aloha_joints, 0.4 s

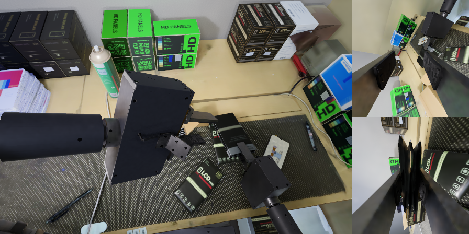R joints 97 -105 44 98 -49 -52 -48, 485 -148 105, 94 17 -28, -27 -5 -96, 20. L joints -150 -93 126 -101 -59 83 68, 457 23 342, 22 -84 -50, -52 33 -79, 43. Camera 334 91 630, 46 -6 -89, -5 -100 4
[-2.611, -1.616, 2.207, -1.770, -1.022, 1.443, 1.188, 0.50, 1.696, -1.825, 0.773, 1.709, -0.861, -0.912, -0.839, 0.23]

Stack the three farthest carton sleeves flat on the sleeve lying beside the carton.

[-2.607, -1.616, 2.209, -1.767, -1.022, 1.441, 1.192, 0.48, 1.745, -1.840, 0.687, 1.588, -0.955, -1.044, -0.655, 0.21]
